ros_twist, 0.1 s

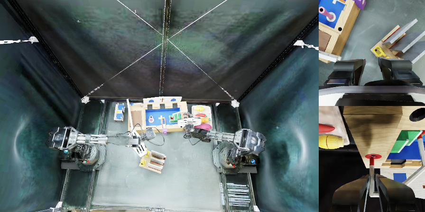R 280 -181 132, 79 5 -61, -7 100 -1, 7. L 34 112 207, 14 -24 -96, -86 -51 0, 24. Camera -198 29 1249, 43 -2 -90, 2 -100 3

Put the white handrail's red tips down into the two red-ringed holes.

right_twist: {linear: {x: 0.001, y: 0.008, z: -0.027}, angular: {x: 0.00, y: 0.00, z: 0.00}}
right_gripper: {position: 0.000}
left_twist: {linear: {x: 0.000, y: 0.000, z: 0.000}, angular: {x: 0.00, y: 0.00, z: 0.00}}
left_gripper: {position: 0.024}
